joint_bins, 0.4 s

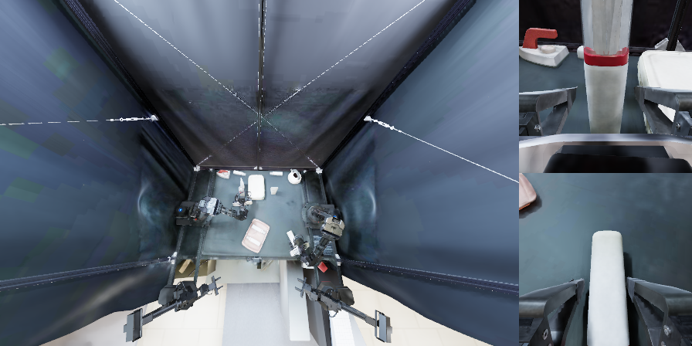R joints 68 20 30 -32 75 153, -188 -274 25, 63 29 -72, 41 -91 0, 49. L joints -6 29 27 69 85 -148, 164 138 80, 96 13 -26, 13 -99 1, 60. Camera -226 8 1254, 44 -1 -90, 1 -100 2

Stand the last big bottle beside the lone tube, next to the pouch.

128 128 128 128 128 128 35 128 128 128 128 128 128 255
